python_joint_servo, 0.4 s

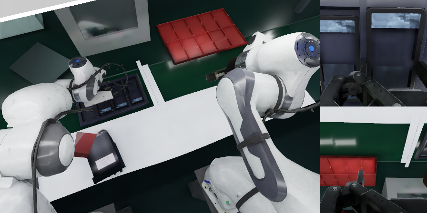R joints -22 -62 7 -159 18 124 -25, 350 -359 393, 47 0 -88, 0 100 0, 88. L joints -15 33 -1 -110 1 143 -20, 601 130 37, 0 0 -100, -2 100 0, 76. Camera 65 -22 957, 38 -14 -91, -34 -94 0
right.servo_j([-0.386, -1.083, 0.125, -2.784, 0.322, 2.160, -0.445])
right.gripper.move(0.088)
left.servo_j([-0.262, 0.575, -0.021, -1.921, 0.024, 2.499, -0.344])
left.gripper.move(0.076)

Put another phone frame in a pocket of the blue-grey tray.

left.servo_j([-0.269, 0.568, -0.013, -1.923, 0.026, 2.491, -0.346])
left.gripper.move(0.050)
